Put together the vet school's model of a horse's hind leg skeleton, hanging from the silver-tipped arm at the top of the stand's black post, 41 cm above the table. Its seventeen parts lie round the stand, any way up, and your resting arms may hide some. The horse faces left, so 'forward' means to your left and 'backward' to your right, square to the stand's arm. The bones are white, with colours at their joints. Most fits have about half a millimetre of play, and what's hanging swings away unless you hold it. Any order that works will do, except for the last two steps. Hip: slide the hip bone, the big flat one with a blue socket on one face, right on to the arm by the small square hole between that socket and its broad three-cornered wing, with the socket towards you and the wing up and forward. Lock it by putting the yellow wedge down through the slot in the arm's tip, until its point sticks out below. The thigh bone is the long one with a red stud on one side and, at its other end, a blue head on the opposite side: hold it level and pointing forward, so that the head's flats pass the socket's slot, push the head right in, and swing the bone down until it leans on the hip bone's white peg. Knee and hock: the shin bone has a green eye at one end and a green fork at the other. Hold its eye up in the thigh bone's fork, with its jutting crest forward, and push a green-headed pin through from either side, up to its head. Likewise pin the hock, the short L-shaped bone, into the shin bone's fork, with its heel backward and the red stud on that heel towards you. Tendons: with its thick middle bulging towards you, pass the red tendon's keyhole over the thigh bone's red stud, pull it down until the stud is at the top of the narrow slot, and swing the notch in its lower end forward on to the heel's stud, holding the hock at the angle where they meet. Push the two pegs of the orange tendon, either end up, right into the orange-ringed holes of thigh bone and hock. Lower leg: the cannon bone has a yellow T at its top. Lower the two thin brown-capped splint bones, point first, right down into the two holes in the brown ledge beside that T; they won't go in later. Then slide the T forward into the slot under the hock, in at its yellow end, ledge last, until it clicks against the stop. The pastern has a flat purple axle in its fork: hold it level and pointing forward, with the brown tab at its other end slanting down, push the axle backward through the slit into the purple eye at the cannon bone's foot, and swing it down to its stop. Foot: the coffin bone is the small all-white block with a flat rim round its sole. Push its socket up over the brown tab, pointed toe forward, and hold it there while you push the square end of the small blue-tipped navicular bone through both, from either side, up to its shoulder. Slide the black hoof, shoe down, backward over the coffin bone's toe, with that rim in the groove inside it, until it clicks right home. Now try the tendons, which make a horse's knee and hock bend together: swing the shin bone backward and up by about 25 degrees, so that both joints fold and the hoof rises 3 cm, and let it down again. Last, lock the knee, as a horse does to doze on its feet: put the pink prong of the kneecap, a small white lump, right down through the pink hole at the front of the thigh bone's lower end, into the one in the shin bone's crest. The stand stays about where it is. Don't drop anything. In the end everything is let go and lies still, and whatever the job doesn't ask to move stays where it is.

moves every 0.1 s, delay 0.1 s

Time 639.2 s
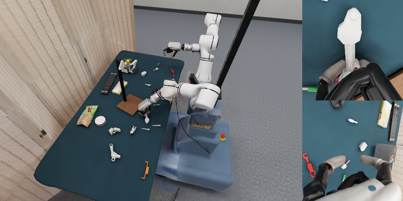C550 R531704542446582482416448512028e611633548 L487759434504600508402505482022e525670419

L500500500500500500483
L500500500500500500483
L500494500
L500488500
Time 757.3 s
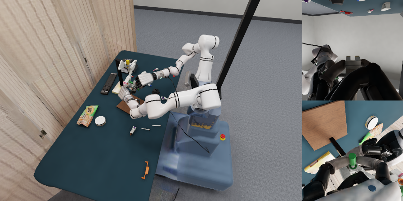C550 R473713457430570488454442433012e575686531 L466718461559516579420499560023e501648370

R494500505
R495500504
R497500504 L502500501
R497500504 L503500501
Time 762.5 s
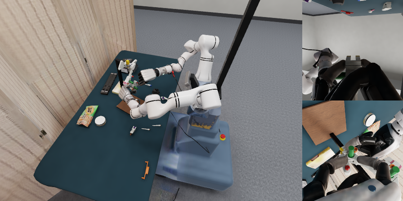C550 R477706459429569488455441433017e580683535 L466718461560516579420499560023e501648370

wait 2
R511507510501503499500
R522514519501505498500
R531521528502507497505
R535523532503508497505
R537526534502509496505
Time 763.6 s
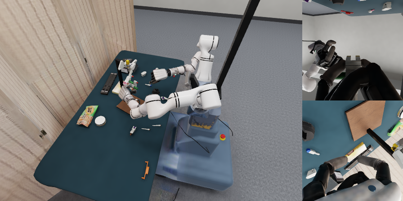C550 R499721480434575505438449440019e604681537 L466718461560516579420499560023e501648370

R532524540505511495500
R531523541505511495505
R530522541505511495500
R529520543506512494505
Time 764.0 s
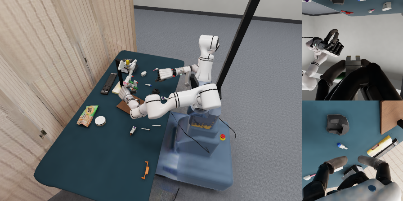C550 R514732498442579521425458449020e617676535 L466718461560516579420499560023e501648370

R529519544506512494500
R528517546505512493500e516487497
R527515548506512493500e514487498
R527513547507512492505
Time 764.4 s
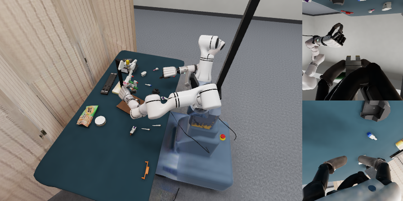C550 R525739516454581536414470459021e626671533 L466718461560516579420499560023e501648370

R528511548507513492505
R529509547507513492505
R530508547507512492500
R531507545507512491500
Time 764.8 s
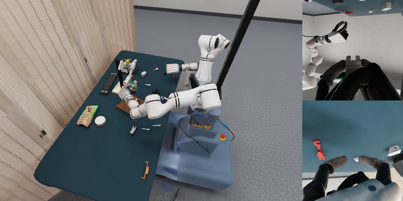C550 R536744535471581551405484472023e632666531 L466718461560516579420499560023e501648370

R533506546508512490500
R530505538506510492500
R527504532505508493500
R515509519503504496500
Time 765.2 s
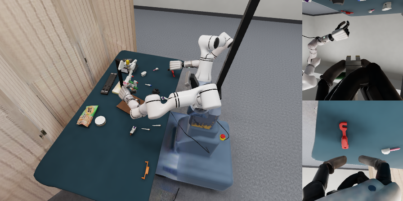C550 R548746552489577562401498486023e636663528 L466718461560516579420499560023e501648370

R505515509
R498516503
R496513501
R497509500
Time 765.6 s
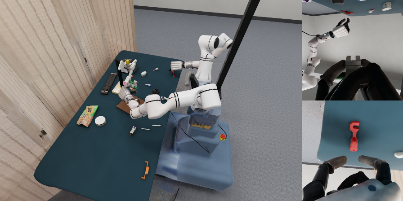C550 R552752556493577564401501489023e636665528 L466718461560516579420499560023e501648370

R497506499
R497503499
R497500499
R498499499
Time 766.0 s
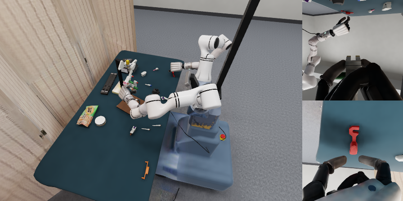C550 R552754556493577564401501488023e634667528 L466718461560516579420499560023e501648370

R498499499
R498499499
R498499499
R498500499
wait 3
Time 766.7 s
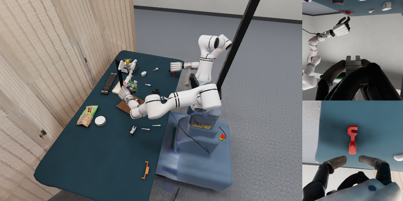C550 R551754556493577564401500488023e634667528 L466718461560516579420499560023e501648370

R499511506
R499522511
R499521511
R497513509
R498506505500500500494
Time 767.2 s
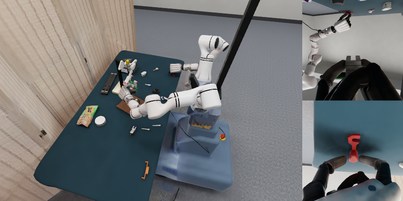C550 R551761560493577564401500488023e630671529 L466718461560516579420499560023e501648370

R499502502500501500494
hold
hold
hold
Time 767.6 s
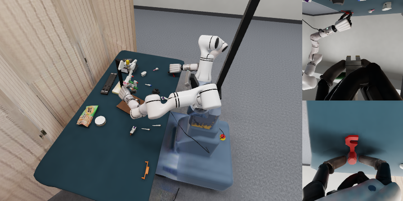C550 R550762561493577564401500489023e629672529 L466718461560516579420499560023e501648370

hold
R501501500
R500502500
R500502500500500500478
R500501501500500500478
R500500500500499500490
R500500500500499500490
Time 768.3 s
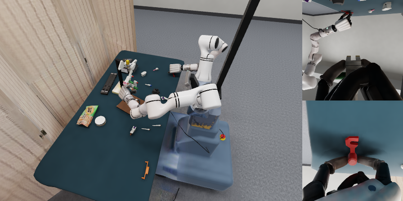C550 R551762561493577564401500489016e629673529 L466718461560516579420499560023e501648370

R500500500501499500490
R499494500
R499488499
R501471501
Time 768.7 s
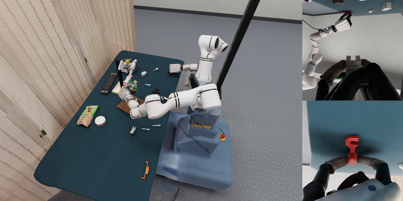C550 R550761560492577564401500488015e630671529 L466718461560516579420499560023e501648370

R503459503
R503472503
R504492503
R503501501
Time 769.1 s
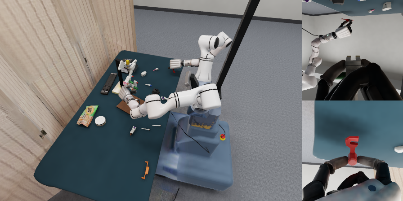C550 R550749561492576564401500488015e634663530 L466718461560516579420499560023e501648370

hold
hold
R504498503504500496490
R506496505508500492490
R508495504510499490490
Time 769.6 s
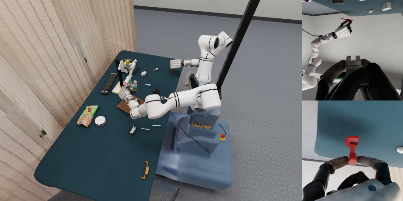C550 R551749562495573568401505488015e635663530 L466718461560516579420499560023e501648370

R509495503511498488490
R509496500511497487490
R509497498510496487490
R508499495509495486490
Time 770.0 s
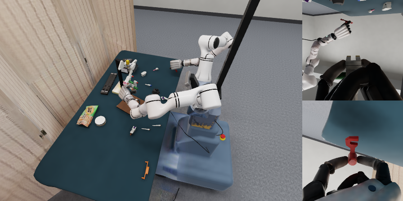C550 R554746563503559581404525485015e639662526 L466718461560516579420499560023e501648370

R507499493508495486490
R504500489506494487490
R503500488506492487490
R498499486506489488490
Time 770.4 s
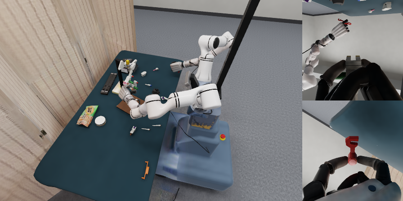C550 R556745560506547588413545481015e640661525 L466718461560516579420499560023e501648370

R496499485506488488490
R493499483506487489490
R490499482505486490490
R486498480505485491490
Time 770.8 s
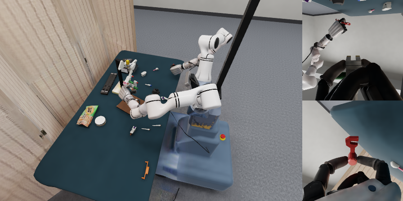C550 R554744553495537593428563471015e632657535 L466718461560516579420499560023e501648370

R482498478504484492490
R477497475503482494490
R474495474504481495490
R470493471504481498490
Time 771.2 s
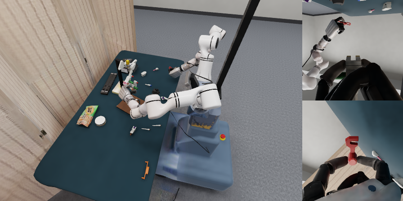C550 R546743544476533591444572459015e622655542 L466718461560516579420499560023e501648370

R467492470502481500490
R463489468502481502490e464497514
R461486466503481504490e462498512
R459483464503481506490
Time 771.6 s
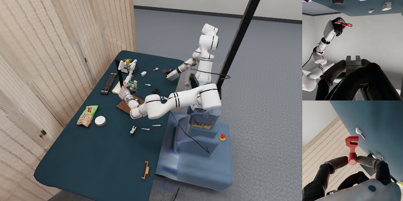C550 R533740531452529583456573449015e609654548 L466718461560516579420499560023e501648370

R458481464503481507490
R458479461502482508490
R458478460502483510490
R461476459502485511490
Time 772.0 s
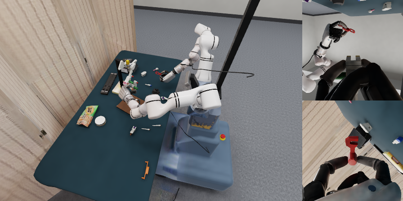C550 R517732516430520569463572441015e596655550 L466718461560516579420499560023e501648370

R462475459502485511490e467506499
R464473458502486512490e465506497
R466472458503486513490
R469472456504486514490
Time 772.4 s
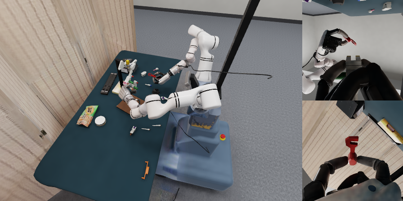C550 R502722500416506553464568436015e584658549 L466718461560516579420499560023e501648370

R470471456504487514490
R472470454504488514490
R474468454504488515490e464510485
R477468453504489516490
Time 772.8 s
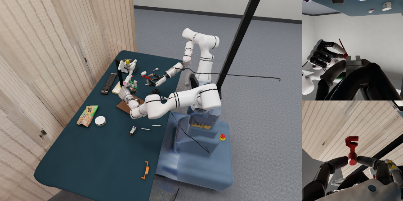C550 R491711482408486537463565434015e573663545 L466718461560516579420499560023e501648370

R480468453505490517490
R483468453505491517490
R485466454506491517490e467506477
R488469460505492515490e470502479
